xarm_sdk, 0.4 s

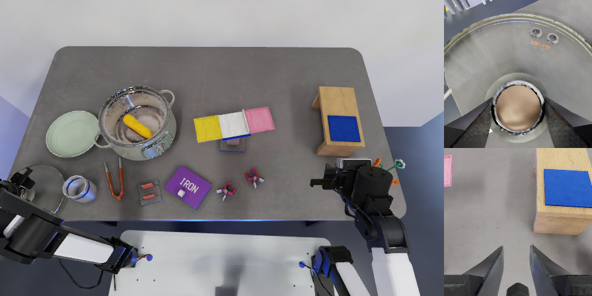R 247 -287 201, 77 3 -64, 4 -100 0, 24. L 169 661 62, 18 40 -90, 91 -41 0, 45. Camera -2 10 855, 41 1 -91, 4 -100 0
right.set_servo_cartesian([247.5, -287.2, 201.5, 179.9, -50.2, 2.4])
right.set_gripper_position(229)
left.set_servo_cartesian([169.0, 660.9, 62.5, 179.7, -25.9, 65.8])
left.set_gripper_position(437)

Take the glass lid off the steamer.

right.set_servo_cartesian([247.3, -287.0, 201.5, 179.9, -50.3, 2.3])
right.set_gripper_position(236)
left.set_servo_cartesian([174.4, 672.3, 53.1, 179.9, -29.6, 65.1])
left.set_gripper_position(675)
